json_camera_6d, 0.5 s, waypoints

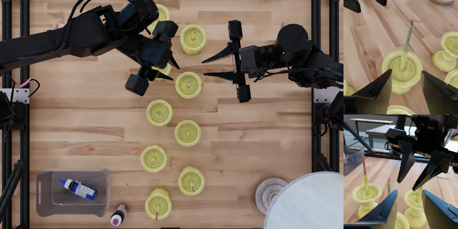R 86 -112 673, -98 14 17, -15 -99 -6, 24. L 0 -107 707, 69 38 61, -45 89 -5, 29. Camera 852, 0 0 -100
{"right": {"position": [0.086, -0.112, 0.673], "rotation": [-0.163, 0.081, -0.983, -0.150, -0.987, -0.056], "gripper": 0.024}, "left": {"position": [0.000, -0.107, 0.707], "rotation": [0.565, 0.243, -0.788, -0.451, 0.891, -0.049], "gripper": 0.029}}

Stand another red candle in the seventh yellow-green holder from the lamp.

{"right": {"position": [0.071, -0.137, 0.665], "rotation": [-0.243, 0.157, -0.957, -0.320, -0.945, -0.074], "gripper": 0.026}, "left": {"position": [-0.072, -0.139, 0.668], "rotation": [0.644, 0.143, -0.751, -0.336, 0.935, -0.111], "gripper": 0.029}}
